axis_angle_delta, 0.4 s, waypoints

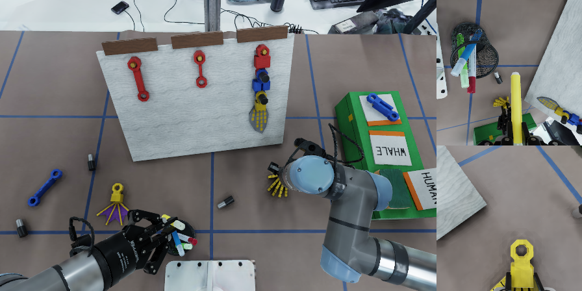R 368 -245 31, 19 -11 -98, -51 -86 0, 30. L 219 80 242, 43 -61 -67, 90 26 35, 14. Camera 199 -14 797, 34 -2 -94, -1 -100 2

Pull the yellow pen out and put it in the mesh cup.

right position: 0.0 -0.1 -0.3; rotation: -0.64 -0.29 -0.71 0.2; gripper: 1.4
left position: -4.7 0.4 -0.8; rotation: -0.62 0.50 0.61 24.7; gripper: 0.0
